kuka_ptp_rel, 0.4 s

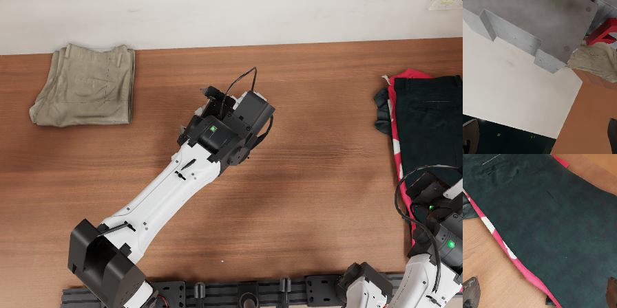R joints -44 45 40 -36 0 -1, 191 -435 201, 54 -54 -65, -70 -72 1, 89. L joints -42 100 91 -57 -55 85, 381 97 261, 73 45 -52, -68 56 -47, 89. Camera 28 24 904, 36 0 -93, -4 -100 -1

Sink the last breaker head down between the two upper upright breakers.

R: GRIP(88.1)
L: PTP_REL {A1 9.67, A2 -18.55, A3 -18.32, A4 8.26, A5 17.57, A6 -27.00}
L: GRIP(88.9)
